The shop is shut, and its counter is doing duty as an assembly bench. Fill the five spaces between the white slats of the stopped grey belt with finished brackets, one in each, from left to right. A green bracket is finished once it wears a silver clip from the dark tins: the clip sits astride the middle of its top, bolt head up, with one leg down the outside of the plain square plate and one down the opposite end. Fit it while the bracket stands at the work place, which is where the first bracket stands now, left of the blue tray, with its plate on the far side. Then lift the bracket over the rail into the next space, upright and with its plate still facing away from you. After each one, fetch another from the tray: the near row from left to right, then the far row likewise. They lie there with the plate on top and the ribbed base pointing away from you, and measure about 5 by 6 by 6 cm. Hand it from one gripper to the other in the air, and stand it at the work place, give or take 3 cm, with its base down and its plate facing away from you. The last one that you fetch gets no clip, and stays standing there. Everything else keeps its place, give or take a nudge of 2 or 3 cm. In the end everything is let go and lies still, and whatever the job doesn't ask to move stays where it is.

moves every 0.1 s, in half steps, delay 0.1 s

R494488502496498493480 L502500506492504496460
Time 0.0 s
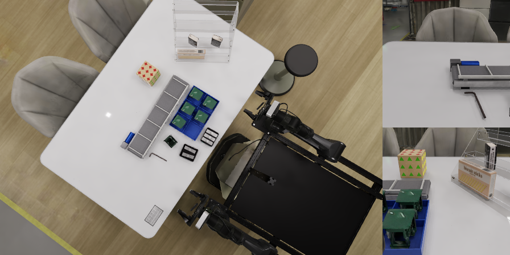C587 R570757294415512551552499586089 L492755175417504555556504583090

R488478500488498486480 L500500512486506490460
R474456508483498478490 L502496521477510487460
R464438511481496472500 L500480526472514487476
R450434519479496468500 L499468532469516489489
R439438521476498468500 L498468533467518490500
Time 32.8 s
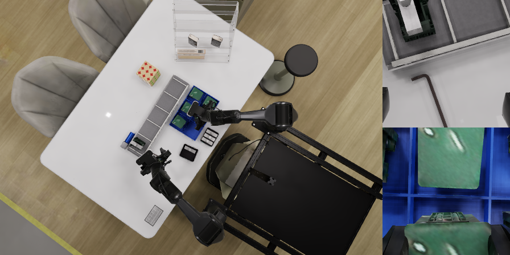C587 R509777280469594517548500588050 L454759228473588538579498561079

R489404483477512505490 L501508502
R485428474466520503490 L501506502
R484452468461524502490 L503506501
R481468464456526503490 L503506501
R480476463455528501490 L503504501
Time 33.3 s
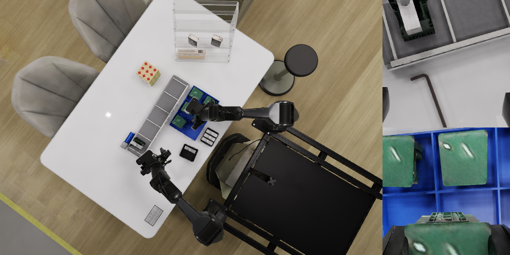C587 R507764276471595505557513581050 L454760228473589538579498561079

R479474461453528502490 L510498501504506502500
R479470461454528504490 L518492502506514506500
R478468459453528505490 L531482503509524513500
R477466458453528505490 L541470504512532518500
R477464458450528504490 L545464504514536522500
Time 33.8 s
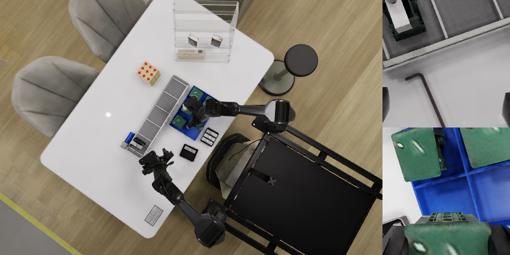C587 R503762270472595486572531562050 L458760228474587542584499554079

R476462456450528504490 L549462506516538521500
R474460457450528504490 L550464507516540521500
R471458457449528507490 L550464507515540519500
R471458457449528507490 L550466507515540519500
R471458457449530507490 L550466507517540518500
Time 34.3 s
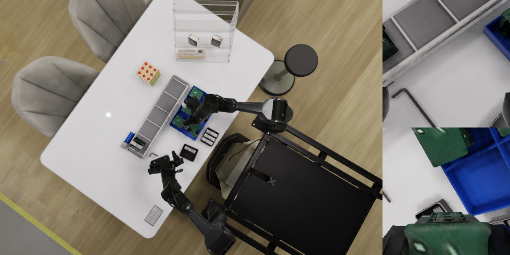C587 R500759264468589467582543537050 L468753229477579557596508528079

R472458458448530505490 L554468505517540515500
R472458458448530505490 L557470506516542513500
R474456457446530505490 L559470506516542513500
R474454457446530505490 L562470507517544511500
R474450460446530505490 L563468509517544511500
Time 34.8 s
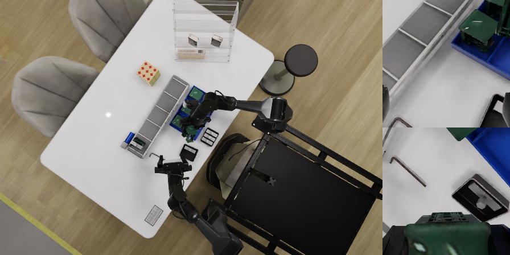C587 R496756258461578452587549508050 L478746229485569571598520501079

R475448462448530505490 L559468509517540508500
R480452470459524508490 L547478510514530503500
R484450472462520508490 L542482509513526498500
R487448473465516509490 L540486510512524497500
R488444472466514510490 L539486508512522497500
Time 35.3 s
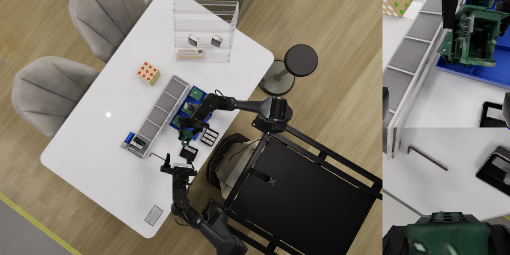C587 R492756254454568443587547485050 L486740229495562578593532481079

R490442473468514509490 L537486509511520495500
R490442478473512510490 L532490508509516492500
R492444477475510509490 L530492509508514490500
R493446476475510509490 L530492509508514490500
R493446476474510508490 L533490510508516490500
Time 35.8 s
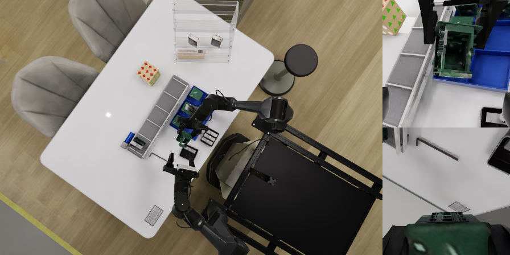C587 R491754253449562441585545474050 L489738229499559581588539473079

R493446476474508508490 L533490510508516490500
R495448477477506508490 L527492508508512487500
R497450478479504509490 L521494510507508486500
R498452482482504509490 L518498510506506484500
R498452482484502508490 L518500510505506485500
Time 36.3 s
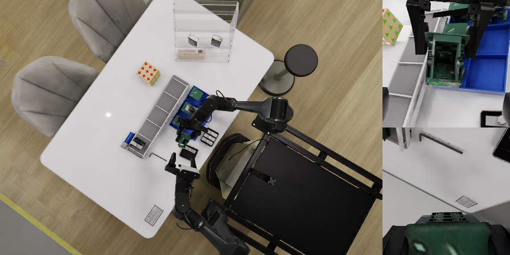C587 R490753252447559439585543469050 L491736229502558582585541469079

R498450482485502510490 L518500510505506485500
R498450482485502510490 L518500510505504482500
R499450484485502510490 L518500510505504482500
R499450484485502510490 L518500510505504482500
R499450484485502510490 L518500510505504482500
R499450484485502510490 L518498510503504483500
R499450484485502510490 L517498511503504483500
R499452484485502510490 L513500508505504485500
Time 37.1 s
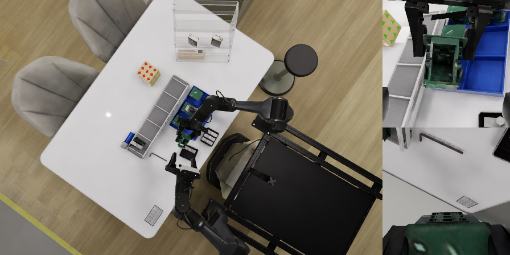C587 R490753251447559439584543468050 L492736229503557582586540468079

R497458485487502509490 L511500509504504488500
R500472488489500505490 L511500509504504488500
R499480491491500504490 L510500508502504489500
R499482491492500503490 L510500508502504489500
R497482492492500503490 L510502508502504489500
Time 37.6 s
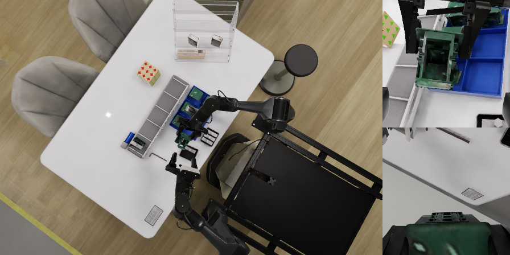C587 R490750251445556438583545466050 L492736229504557582586540468079

R497482492492500503490 L508500509502502489500
R497482492492502503490 L508500509502502489500
R497482492492502503490 L508500509502502489500
R497482492492500503490 L507500507503502491500
R498482494492500503490 L507500507503502491500
R498482494492500503490 L507502507503502491500
R498482494492502503490 L507502507502504492500
R497482492492502503490 L507504507502504492500
R498482494492502503490 L506504506502504492500
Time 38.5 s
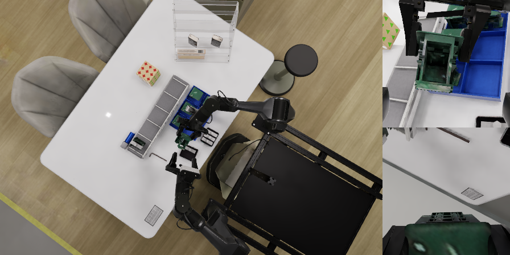C587 R490750250445556438583545466050 L493736229505556583587539469079

R498482494492500503490 L506504506502502492500
R498482494492500503490 L506504506502502492500
R498482494492500503490 L506504506502502492500
R497482492492502503490 L506504506502502492500
R497482492492502503490 L500504522497502499500
R497482495492502503490 L492504539493502507500
R498482494492500503490 L490508554492500513500
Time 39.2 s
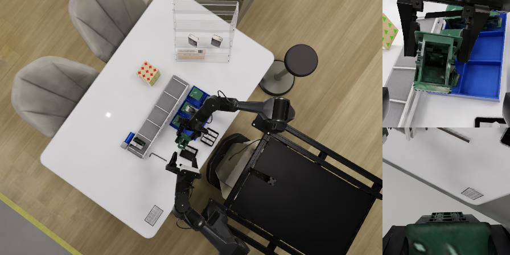C587 R490750250445556438583545466050 L493736230505557582586539468079

R498482494492500503490 L489512563494500516500
R498482494492500503490 L492518560498498511500
R497482492492500503490 L493518555500498507500
R497482492492502503490 L495516547
R497482492492502503490 L494514542
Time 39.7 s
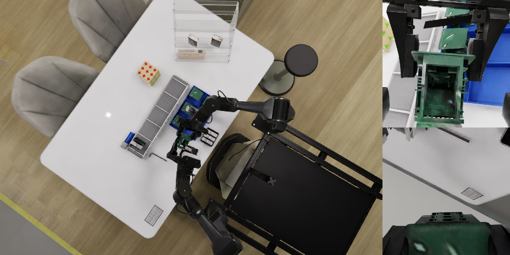C587 R490750250445556438583545466050 L492741241503561579584542465079

R497482495492502503490 L494510538
R498482494492500503490 L494506535503500505500
R498482494492500503490 L497496524506500506500
R498482494492500503490 L497488517506500506500
R497482492492502503490 L497484509505500504460
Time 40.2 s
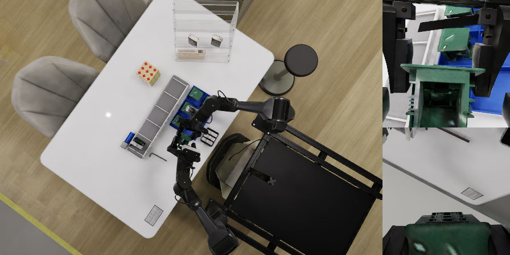C587 R490750250445556438583545466050 L492746247503561579584542465079

R497482492492502503490 L497486507503500505460
R497482495492502503490 L499486506503500505470
R497482495492500503490 L501486504502500503485
R498482494492500503490 L501486504502500503485
R497482492492502503490 L501486504502500503485
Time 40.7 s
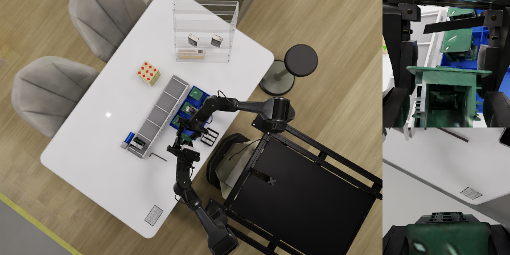C587 R490750250445556438583545467050 L492745247502561579584543465051

R496482493492502503520 L501486504
R495482496492502503520 L501486504
R497482495492500503514 L501486504
R497482495492502503500 L499486506
R496482493492502503500 L498486504
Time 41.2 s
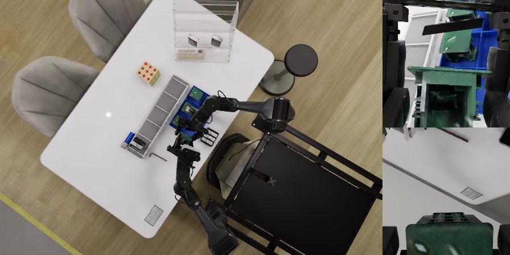C587 R490750250445556438583545467069 L492745247502561579584542465051

R496482493492502503500 L498490501
R497482495492502503500 L498492501
R515472512492500503500 L498492501
R530462528493498500500 L498492501
R539456548502494503500 L494500499500492500490
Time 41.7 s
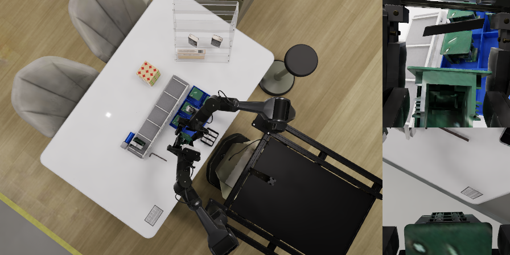C587 R491748251445556438583545466069 L492745248502561579583543465051

R545460561512488504500 L491508497499484498490
R535486561524482501500 L482514495498474494490
R524504558532478501500 L478518493499466491490
R518514553537476502500 L475522495498460489490
R516520554539474501500 L473522496501456490490
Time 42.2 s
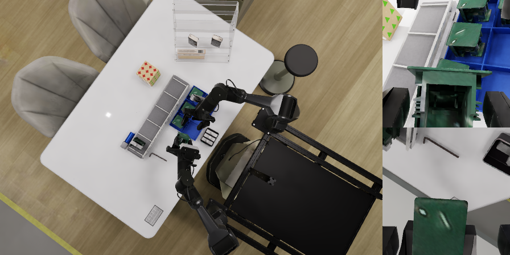C587 R498744263450565443585550482069 L490748248494562578589538477051

R515522555539474501500 L471520495501456490490
R513524556539476501500 L469520497502456492490
R513524556539476501500 L468518499502456492490
R512524559540476502500 L467518500502458492490
R512524559542476501500 L468516502503460493490
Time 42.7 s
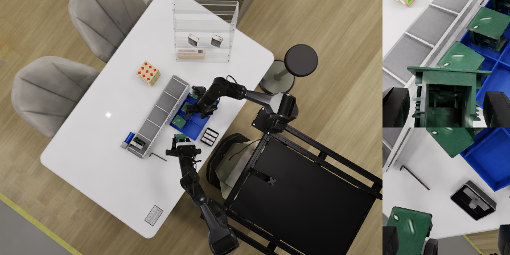C587 R503748274459580456585551513069 L487753247478566572596527504051

R514522561542476501500 L468510507504460495490
R510520563543476503500 L470510505502460496490
R508516567544478505500 L470510505501462494490
R508516567545478504500 L469508504501464494490
R509514568547478505500 L469508504501464494490
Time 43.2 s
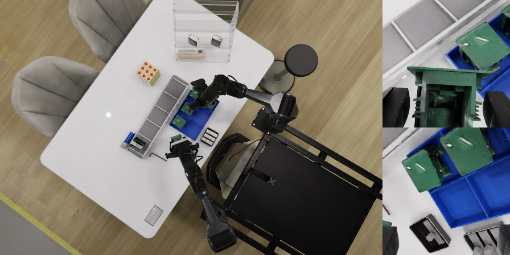C587 R506752285465590474580544541069 L483760246465572560593517534051

R510512570548478507500 L467506505501464497490
R510514570548478507500 L467506505499464498490
R510518570548478504500 L466504503499464498490
R510518573548476504500 L467504500499464498490
R510516573550476503500 L466504499499464498490
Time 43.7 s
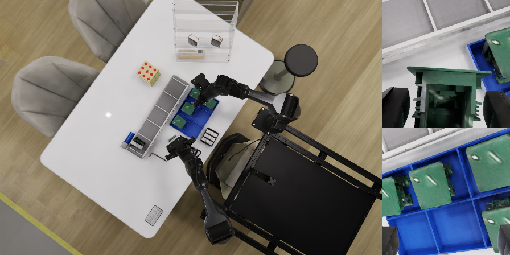C587 R510755296466594495570529566069 L479766246457578545579508561051

R511514574550476503500 L465506497497464499490
R508514574550476503500 L463506495496464498490
R508514574549476506500 L462506494496464498490
R505510566544480505500 L461508492496464498490
R501506557538484506500 L462510489496464498490
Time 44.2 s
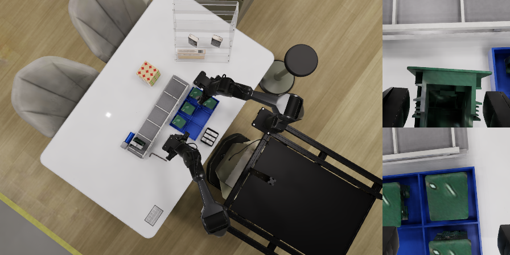C587 R513759307464592515556508582069 L475771246454583530558502582051

R497500543527490504500 L466502489497476502490
R494498530518494505500 L472500490496490508490
R492496524512496504500 L475498490496498512490
R492496520511498505500 L475498490496502512490
R492496520509498503500 L475498490497504514490
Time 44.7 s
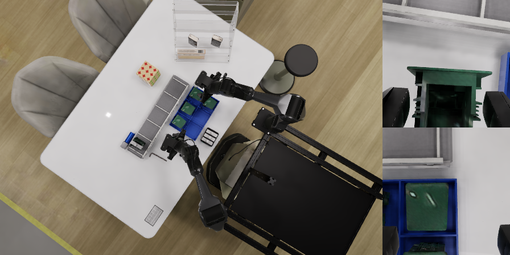C587 R514760311463590522552500586069 L474776246455587523544500590050

R493496519509498503500 L473498492495506515490
R493496519508498504500 L475500490495506515490
R493496519508498504500 L475502490495506515490
R493496519508500504500 L476496489495506515490
R492496517508500504500 L476490489495506515490
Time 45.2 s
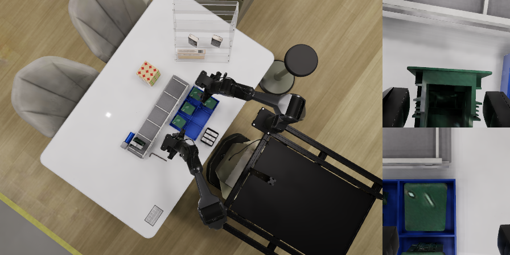C587 R514760311463590523551500586069 L474779246456587523543499590050

R492496517508500504500 L476484489494508516490
R492496517508500504500 L476484489494508516490
R490496518508500504500 L476484489494508516490
R490496518508500504500 L476482489494508516490
R493496514507500503500 L478482488495508515490
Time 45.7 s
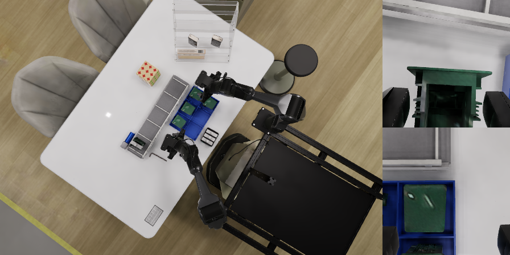C587 R514760312462590523551499586069 L473780246455587522543499590050

R494498513505500504500 L478482488495508515490
R494498513 L478482488495508515490
R494498513 L476482489495508515490
R493498512 L476482489495508515490
R495498511 L479480490495506515490
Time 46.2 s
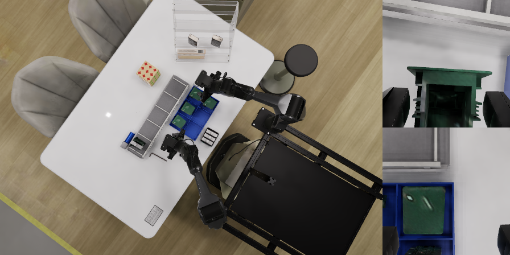C587 R514760312462589524551499586069 L473780246455586522543499590050

R497498509 L483482492496506512490
R497500509 L483482492496506512490
R497498509 L485482491496506512490
R497498509 L485482491496506512490
R497498509 L484482494496506512490
R496498508 L484482494496506512490
R496498508 L484482494496506512490
R496498508 L483482492496506512490
R496498508 L483482492496506512490
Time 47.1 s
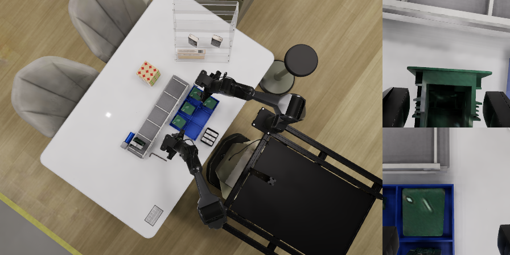C587 R514760312461589524551499586069 L472780246454586522544500590050

R496498508 L487482494497506509490
R497500507 L488484493498504508490
R498500504 L488484493498504508490
L488484493498504508490
L488484493498504508490
